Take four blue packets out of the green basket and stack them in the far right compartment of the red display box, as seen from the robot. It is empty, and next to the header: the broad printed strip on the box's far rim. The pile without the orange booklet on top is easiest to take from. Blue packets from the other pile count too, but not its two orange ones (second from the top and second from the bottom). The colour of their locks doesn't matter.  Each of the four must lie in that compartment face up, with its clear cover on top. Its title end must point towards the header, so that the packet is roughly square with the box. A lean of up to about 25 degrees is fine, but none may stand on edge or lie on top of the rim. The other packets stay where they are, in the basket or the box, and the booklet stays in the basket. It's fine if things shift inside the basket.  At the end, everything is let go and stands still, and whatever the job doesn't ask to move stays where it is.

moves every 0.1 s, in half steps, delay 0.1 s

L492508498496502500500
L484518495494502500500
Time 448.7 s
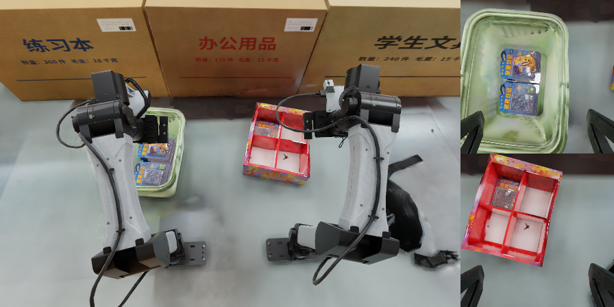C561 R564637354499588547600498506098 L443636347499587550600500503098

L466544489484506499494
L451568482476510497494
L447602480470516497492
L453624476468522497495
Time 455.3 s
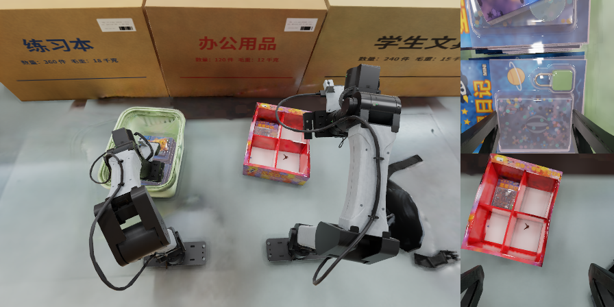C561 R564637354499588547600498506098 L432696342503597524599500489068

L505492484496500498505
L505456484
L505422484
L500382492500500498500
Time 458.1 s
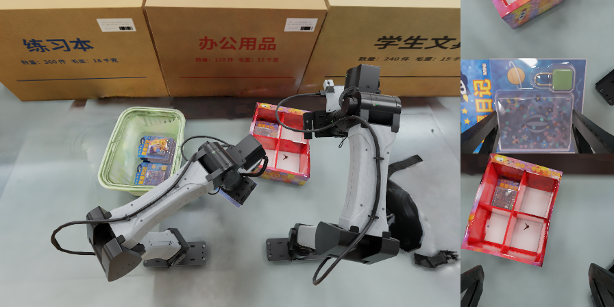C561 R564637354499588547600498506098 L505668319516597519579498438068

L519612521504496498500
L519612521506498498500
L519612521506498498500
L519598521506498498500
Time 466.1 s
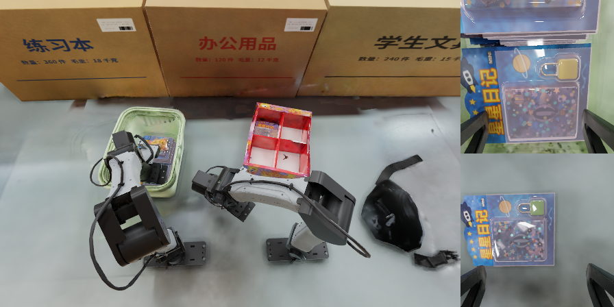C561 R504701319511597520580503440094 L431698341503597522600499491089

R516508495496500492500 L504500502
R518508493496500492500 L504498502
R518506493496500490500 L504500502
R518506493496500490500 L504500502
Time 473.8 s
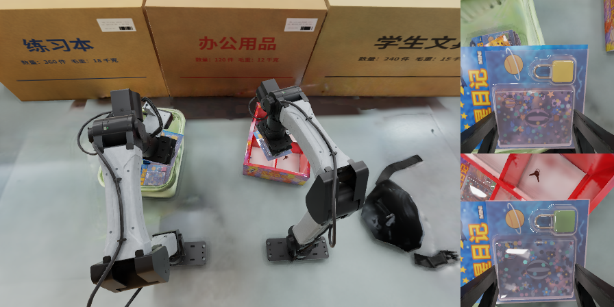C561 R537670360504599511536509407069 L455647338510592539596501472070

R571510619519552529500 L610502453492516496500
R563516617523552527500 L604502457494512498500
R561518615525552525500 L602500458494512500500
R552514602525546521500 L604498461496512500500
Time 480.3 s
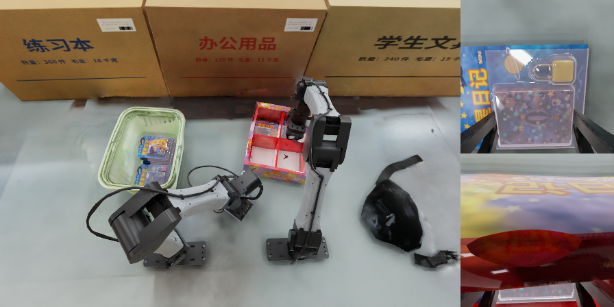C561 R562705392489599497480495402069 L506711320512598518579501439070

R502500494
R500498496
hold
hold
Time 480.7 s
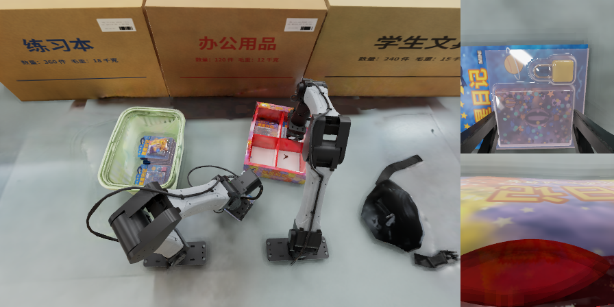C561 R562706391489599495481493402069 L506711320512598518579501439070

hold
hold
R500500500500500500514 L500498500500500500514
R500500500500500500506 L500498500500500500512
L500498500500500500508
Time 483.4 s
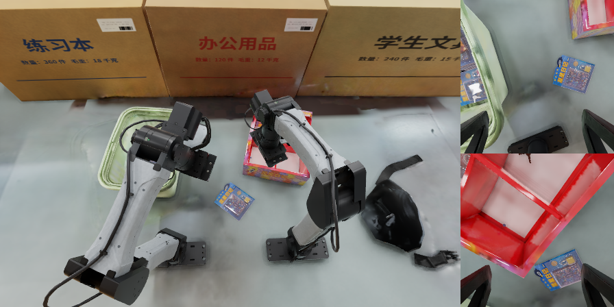C561 R528676350503600508545505411084 L473649330510594533595501468089

R425494383509454478505 L397504531500492496500
R429498387511460478505 L392502537500492496500
R440526399511468482500 L386502547500490496500
R452552412511474484500 L377498557504488496500
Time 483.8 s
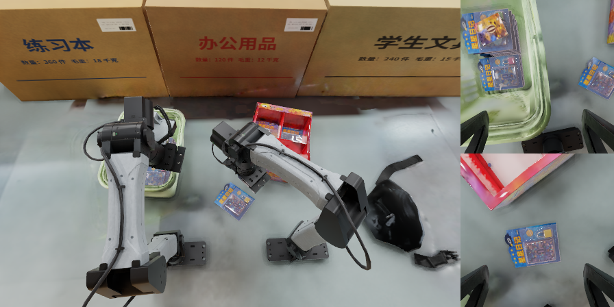C561 R512676330510599512572501431089 L452650334504595532599501485089

R472588445510486490500 L394518553506492496500
R477610473512494499500 L410540550506494498500
R482610501510502504500 L450584538504502498500
R477600517510504506500 L475622531500506498500
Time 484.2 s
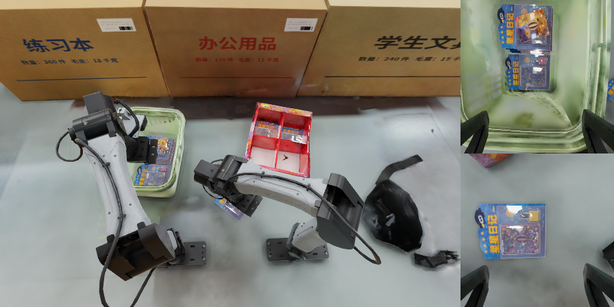C561 R510690317518597514580494440089 L434655339500595530600501497089

R471570523512502511500 L493646524498508498500
R475550521512502511500 L493640526504508500500
R481526517510502510500 L491628532508508504500
R487516513508502506500 L488620536510506506500
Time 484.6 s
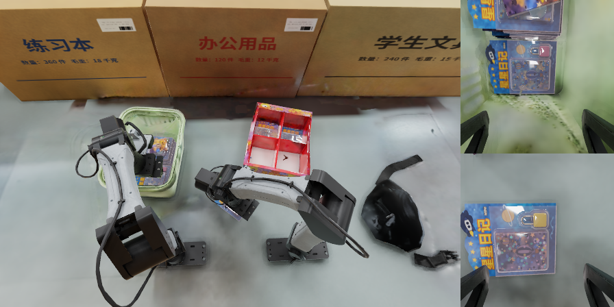C561 R508701319517597516580496440089 L434680336505598520600496496089

R494510510506502504500 L488600540510506506500
R498510506 L490586542510506504500
R502508504 L490558540512504505500
R502508502 L490542536512502505500
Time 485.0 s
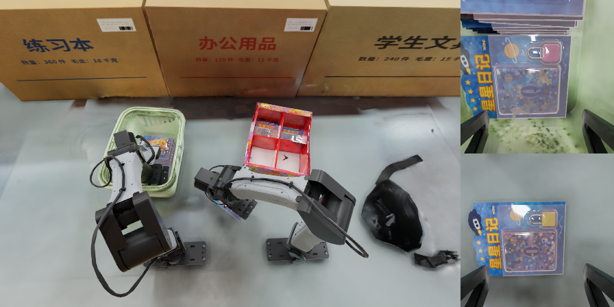C561 R507701320514597518580499440089 L434697338504598519600497495089

R502506502 L493522530510502502500
R500504502 L495512524508502500500
L497508516
L499508512
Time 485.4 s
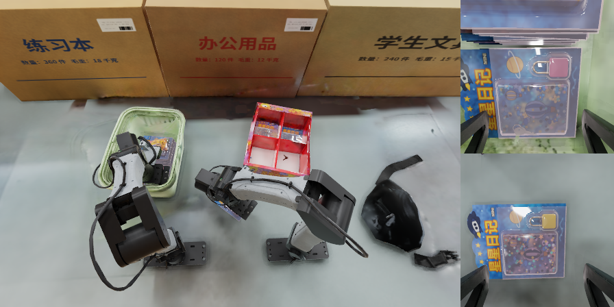C561 R507702320514597519579500439089 L433700340502597523600500494089

L502508508
L502508506
L504508504
L504506504
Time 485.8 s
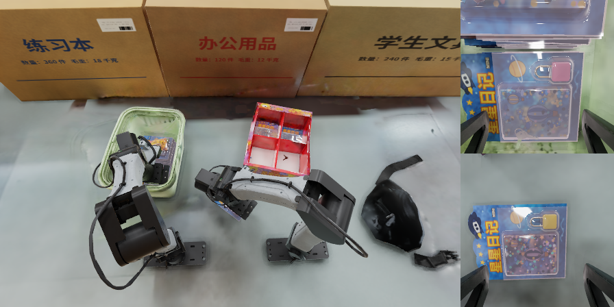C561 R507702320514597519579500439089 L432700341501597523600500494089

L506504502
L504500502
hold
hold
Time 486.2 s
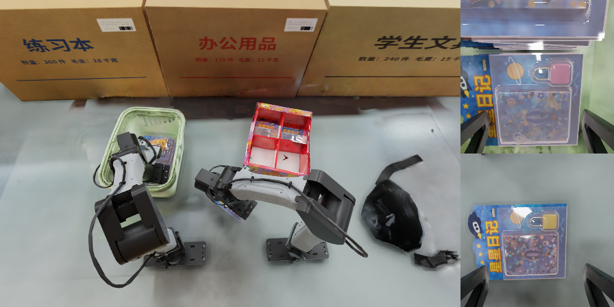C561 R507702320514597519579500439089 L433701342502597524600499494089

hold
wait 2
R500510504
R498520508
R495536512
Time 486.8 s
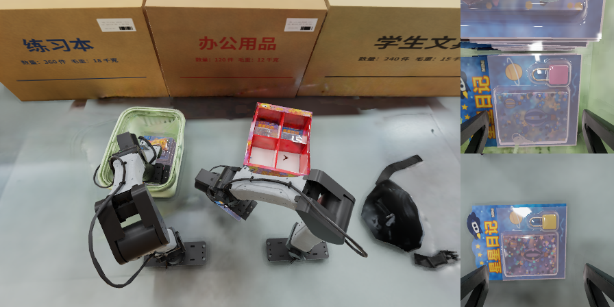C561 R507703320515597519579500439089 L433701342503597524600499493089

R491546516
R489540514
R487530511502496504500
R486514509502496506500
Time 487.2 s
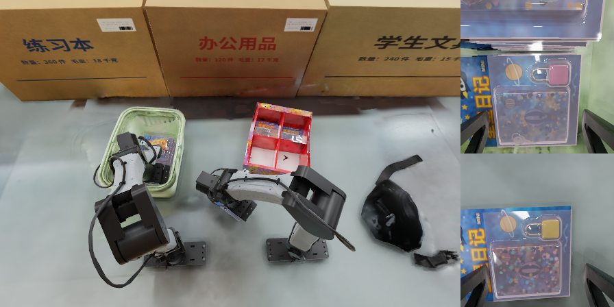C561 R508710321517597517579497438089 L433701342503597524600499493089

R488506507502496506500
R492502506
R494500504
R496498504
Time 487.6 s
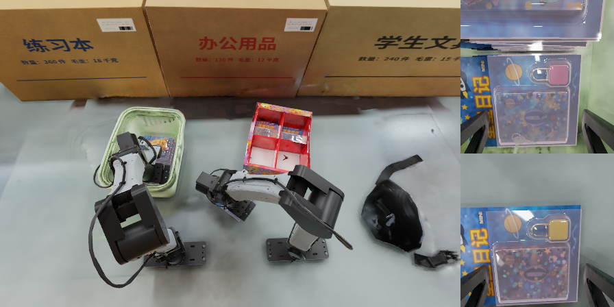C561 R507711321516597518579499439089 L433701342503597524600499493089

R496498504
R496498504
R496498502
R496498500
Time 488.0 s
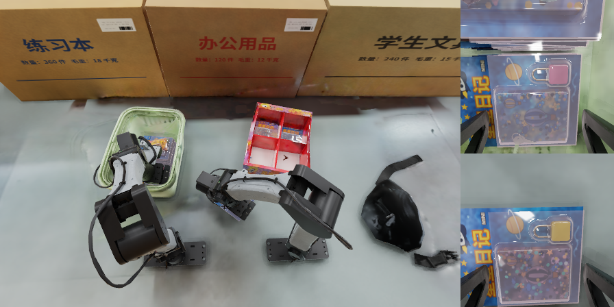C561 R507711322515597519580499439089 L433701342503597524600499493089

hold
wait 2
R498500500500500500495 L496502500500500502495
R496502502500500500495 L494504500500500502495
R496504502500500500490 L494504500500500502490
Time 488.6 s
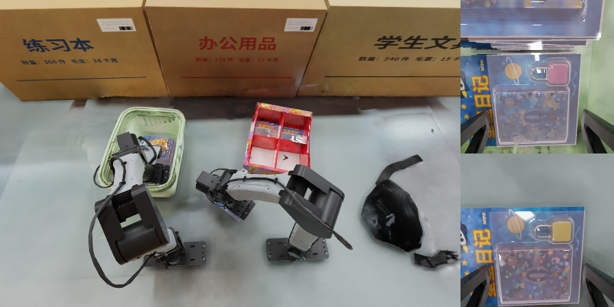C561 R507711322515597519580499440086 L433701342503597524600499493087

R496504502500500500490 L494506500500500500490
R498510500500500500490 L494510498500500500490
R500514500500500500494 L496516498500498500492
R502518498 L496520498500498500495
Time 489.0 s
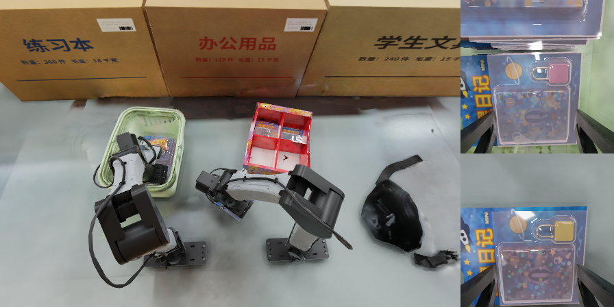C561 R506711322514597519580500440072 L433701341503597524600499493074

R504522496 L496522500
R504518496498500498495 L496516502500498500490
R502512498498500498495 L496512502500498500495
R502510498498500498490 L496510502500498500490
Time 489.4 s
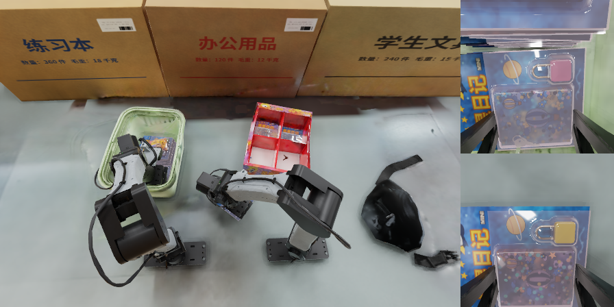C561 R506713322514597519580501440070 L433703341503597523600499493070

R502510498498500498495 L496510502500498500495
R502510498498500498495 L496510502500498500495
R502496498498500498495 L496498498500498500495
R502482498498500498505 L494484494500498500505
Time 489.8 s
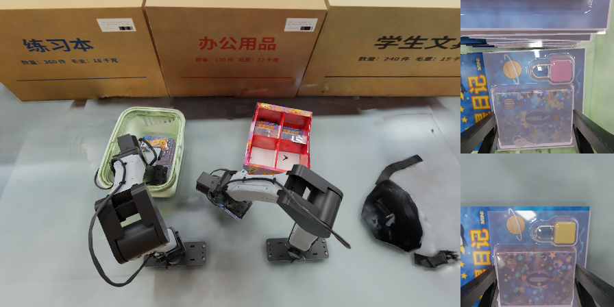C561 R506713322514597519580501440069 L433703341503597523600499493069

R502442498 L494448496
R502404498 L494412496
R500358500502500502500 L496376502
R506330498 L496358502
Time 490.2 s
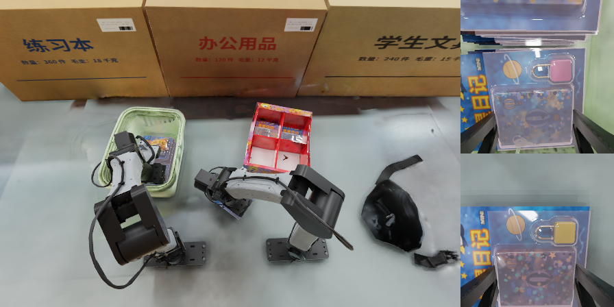C561 R505706323514597519580500440070 L432696341503597523600498493069

R528328505498506502500 L502354492504500500500
R550334512494512498500 L507354484504500498500
R582370540490526502500 L511346478508500496500
R600400558488532507500 L513340479514500497500
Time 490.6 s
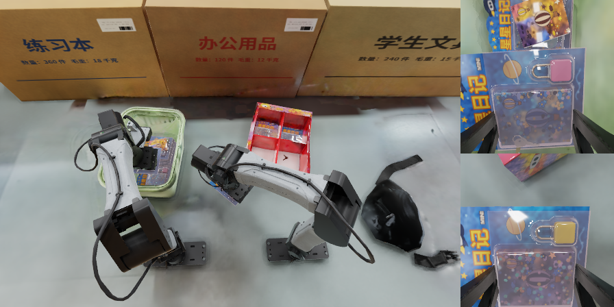C561 R504681328508597521576507436070 L430674345501596529600501494069

R613436575487540513500 L537356474514506495500
R604456583489540520500 L560376467512510495500
R596466592495540528500 L606420453504522492500
R589470604499542532500 L643450446500530492500
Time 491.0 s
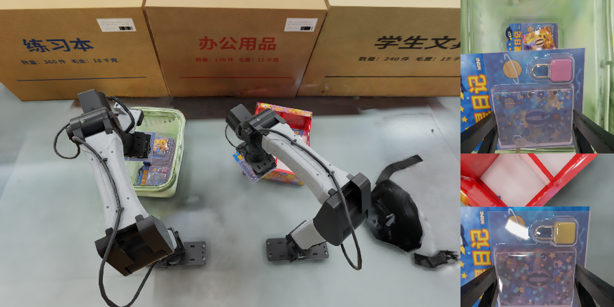C561 R523672344506599514554508416070 L433652344501593537600503491069

R585484614502544534500 L657476441496530492500
R581492622506544534500 L649488441496526494500
R575504621510544534500 L629500444494518496500
R571508623515544533500 L614502451494514500500
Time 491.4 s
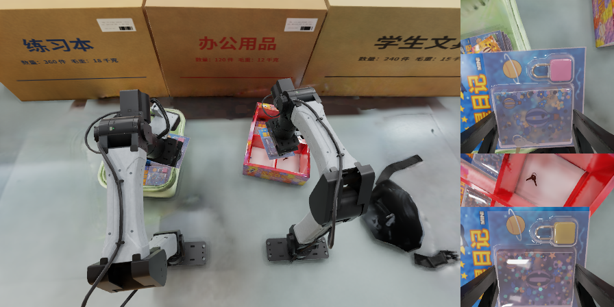C561 R542671361496599512525512404070 L460647337513592536594500467069

R567516621519544531500 L604500457496510500500
R563518619521546529500 L602498460498508502500
R553514606523542525500 L602496460498508502500
R544508598523538521500 L606496463500510502500
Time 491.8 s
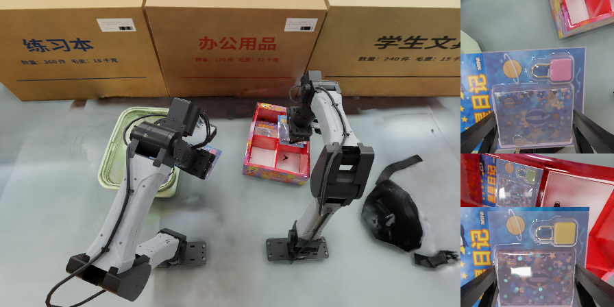C561 R556678377488598517498517401070 L481648329520593530587498451069

R527496577521526515500 L609512471498510502500
R517488563518520511500 L613524475500510502500
R504482544516512509500 L591556488502504500500
R499480530512508507500 L570588497504498502500
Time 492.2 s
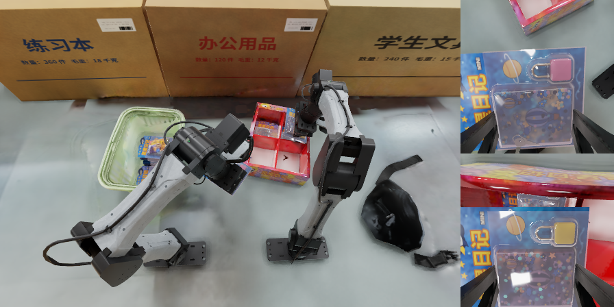C561 R562681386485596524483521404070 L501652321521595522578497438069

R497480522510504504500 L534614509502492504500
R499482518508504504500 L521616519504492502500
R499482518508502502500 L517614523506492500500
R499482518508502502500 L519614525508494498500
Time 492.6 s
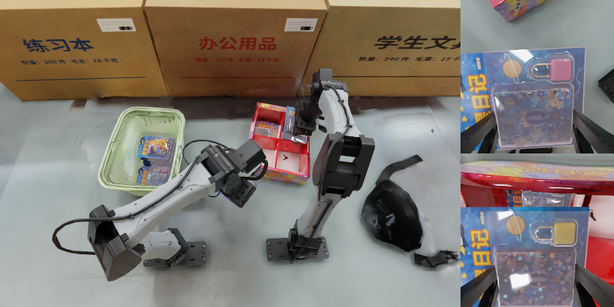C561 R562681387484595525482522404070 L505673318515598516578498437069

R499484514506502502500 L519614525508494498500
R500492508 L521614527508496498500
R500498504 L521600527508496496500
L521586527508496496500
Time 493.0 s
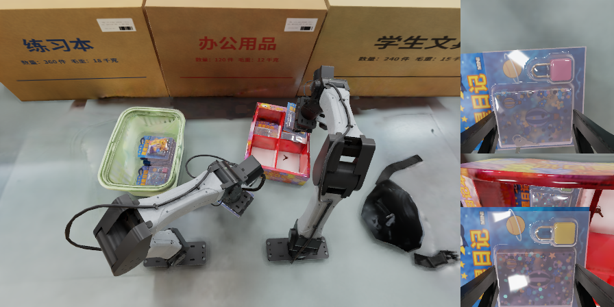C561 R562679389483594528480525405069 L504694317510599513578500438069

L521556527510496494500
L521536525510496494500
L517514521510496494500
L509504516508496496500
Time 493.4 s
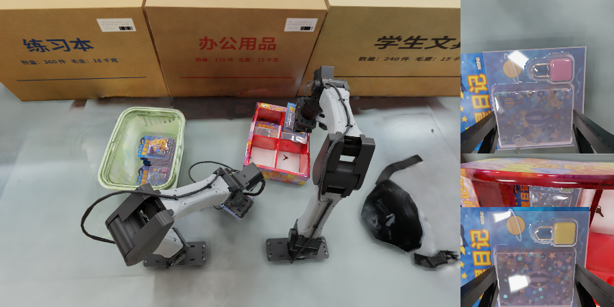C561 R562679390483594528480525405069 L506705319511599513578500438069

L503498512508496498500
L500498508506496500500
L498498506
L498498506
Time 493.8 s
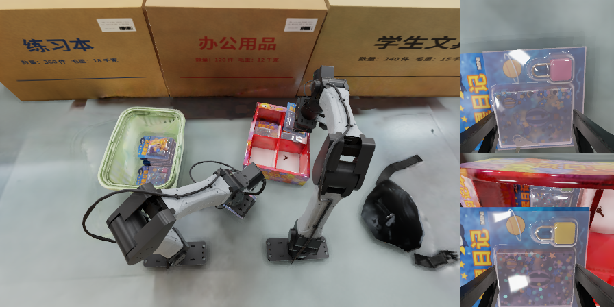C561 R562679390483594528480525405069 L507705320513598515579499438069

L498498506
L498498506
L498500504
hold
